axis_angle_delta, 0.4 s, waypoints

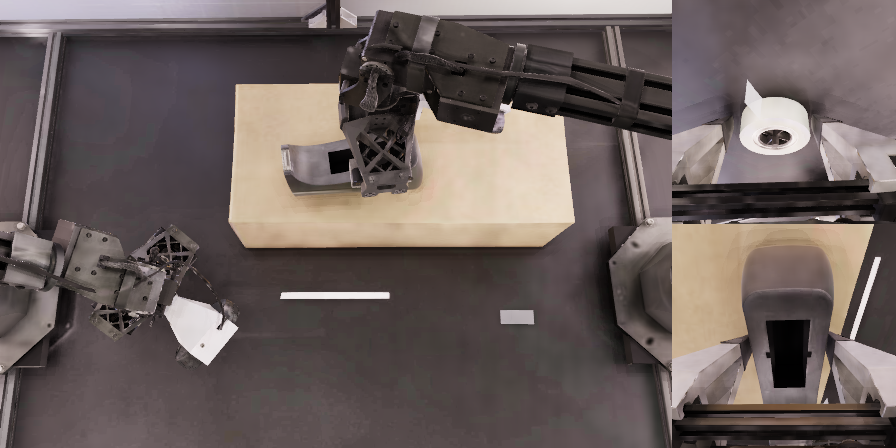R 129 -37 197, 0 1 -100, -99 -11 0, 54. L 28 254 13, 24 28 -93, -78 62 -1, 60. Camera -135 -5 815, 28 1 -96, -1 -100 -1

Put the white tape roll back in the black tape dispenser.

right position: 0.9 0.1 -1.0; rotation: 0.16 -0.04 -0.99 3.0; gripper: 3.5
left gripper: 6.0
